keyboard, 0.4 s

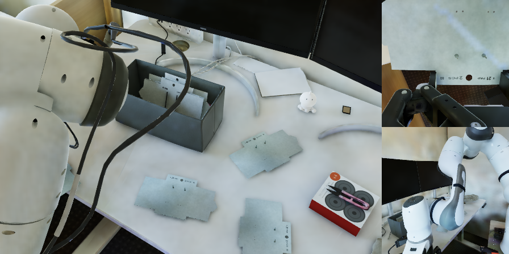R -423 909 623, 2 100 -5, 68 -5 -73, 79. Camera 915, 0 74 67, 100 0 0

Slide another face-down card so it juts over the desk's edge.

> a1 w1 x12
